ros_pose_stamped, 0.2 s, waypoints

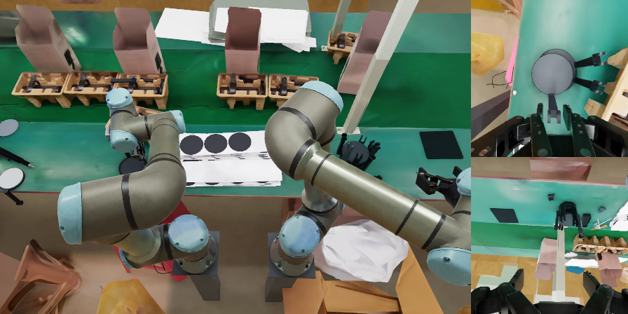R 122 -519 412, 84 -2 -54, 0 100 -5, 88. L 338 398 123, -1 2 -100, 99 15 -1, 34. Camera -338 6 1197, 53 2 -85, 3 -100 -1
right_pose: {position: {x: 0.1221, y: -0.5190, z: 0.4115}, orientation: {x: -0.013, y: 0.876, z: -0.021, w: 0.481}}
right_gripper: {position: 0.0876}
left_pose: {position: {x: 0.3384, y: 0.3979, z: 0.1226}, orientation: {x: -0.653, y: -0.757, z: -0.006, w: 0.011}}
left_gripper: {position: 0.0342}

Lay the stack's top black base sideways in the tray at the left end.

right_pose: {position: {x: 0.1222, y: -0.5190, z: 0.4113}, orientation: {x: -0.014, y: 0.877, z: -0.022, w: 0.480}}
left_pose: {position: {x: 0.3387, y: 0.3966, z: 0.1091}, orientation: {x: -0.648, y: -0.752, z: -0.078, w: 0.095}}
left_gripper: {position: 0.0338}
